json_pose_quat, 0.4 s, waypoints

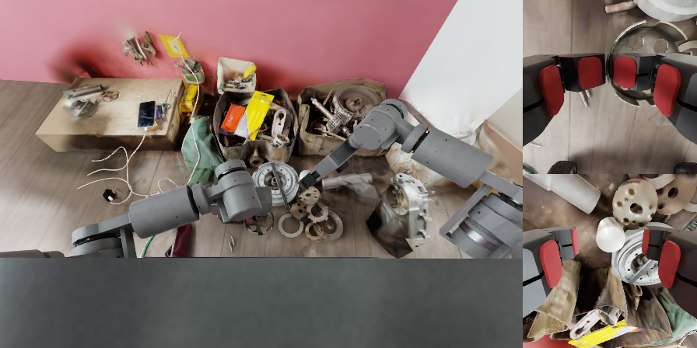R 633 -208 109, 21 19 -96, -67 74 0, 106. L 462 57 71, 13 -1 -99, 0 -100 1, 2. Base. Camera 140 -2 948, 51 0 -86, 0 -100 0
{"right": {"position": [0.633, -0.208, 0.109], "rotation": [0.131, -0.356, 0.924, 0.052], "gripper": 0.106}, "left": {"position": [0.462, 0.057, 0.071], "rotation": [0.007, 0.998, 0.000, 0.067], "gripper": 0.002}, "base": [0.000, 0.000, 0.000]}

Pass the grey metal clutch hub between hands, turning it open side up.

{"right": {"rotation": [0.130, -0.356, 0.924, 0.051]}, "left": {"position": [0.461, 0.060, 0.049], "rotation": [0.001, 0.998, 0.000, 0.066], "gripper": 0.000}, "base": [0.000, 0.000, -0.001]}
